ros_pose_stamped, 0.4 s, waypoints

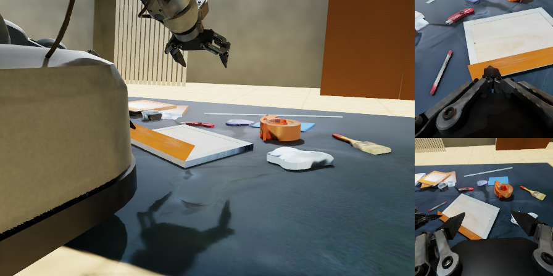R 298 -224 236, 80 9 -59, 11 -99 0, 101. L 357 56 48, 55 -42 -72, -61 -79 0, 0. Camera -383 -567 265, 86 43 -26, 44 -90 0
right_pose: {position: {x: 0.2977, y: -0.2235, z: 0.2360}, orientation: {x: -0.890, y: -0.051, z: -0.453, w: 0.025}}
right_gripper: {position: 0.1014}
left_pose: {position: {x: 0.3571, y: 0.0564, z: 0.0483}, orientation: {x: 0.878, y: -0.297, z: 0.355, w: 0.121}}
left_gripper: {position: 0.0000}

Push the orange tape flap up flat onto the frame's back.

left_pose: {position: {x: 0.3664, y: 0.0522, z: 0.0271}, orientation: {x: 0.878, y: -0.301, z: 0.353, w: 0.119}}
